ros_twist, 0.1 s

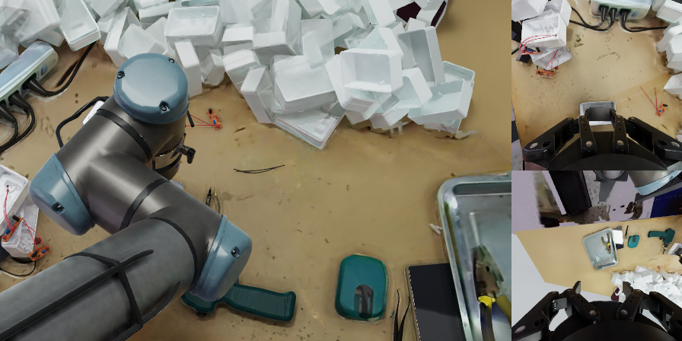R 375 -312 403, 46 1 -89, -1 100 1, 88. L 452 264 58, 5 17 -99, 97 -26 0, 46. Camera 106 26 897, 44 10 -89, 23 -97 0

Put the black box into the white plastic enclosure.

right_twist: {linear: {x: 0.000, y: 0.000, z: 0.000}, angular: {x: 0.00, y: 0.00, z: 0.00}}
right_gripper: {position: 0.088}
left_twist: {linear: {x: -0.007, y: 0.000, z: -0.025}, angular: {x: 0.00, y: 0.01, z: 0.07}}
left_gripper: {position: 0.006}
